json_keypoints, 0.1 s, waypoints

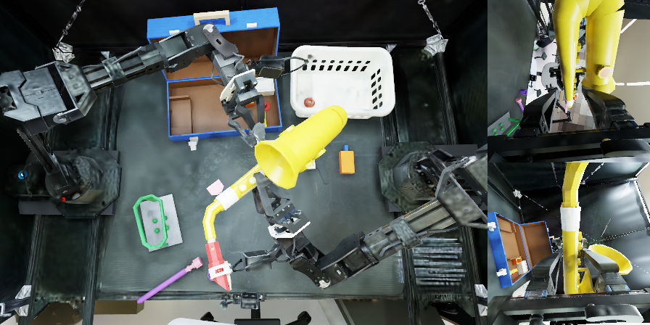R -43 -18 305, 78 59 20, -10 -20 97, 37. L 32 -19 310, -88 -44 -16, -7 -22 97, 48. Camera -136 -5 860, 22 2 -98, -1 -100 -2
{"right": {"points": [-137.3, -88.4, 281.1, -40.4, -12.2, 277.6, -45.9, -23.8, 333.0]}, "left": {"points": [138.1, 34.0, 329.8, 29.8, -26.1, 343.4, 34.3, -11.0, 277.3]}}

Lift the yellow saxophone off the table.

{"right": {"points": [-137.4, -88.3, 281.4, -42.1, -16.0, 295.8, -44.1, -20.1, 315.3]}, "left": {"points": [113.1, 28.8, 325.8, 4.5, -31.4, 338.6, 9.5, -15.4, 272.1]}}
